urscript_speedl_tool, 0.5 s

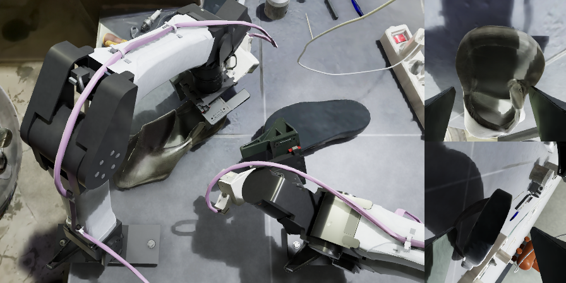R 114 638 193, -20 59 78, -26 -80 54, 86. L -56 674 278, -1 100 0, 64 0 -77, 87. Camera 714, -3 96 29, 100 4 0

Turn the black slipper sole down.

speedl(in_tool([0.001, -0.002, 0.001, 0.00, 0.00, 0.00]), a=5) # right
rq_move(1) # right
speedl(in_tool([0.002, 0.002, 0.000, 0.00, 0.00, -0.01]), a=5) # left
rq_move(0) # left
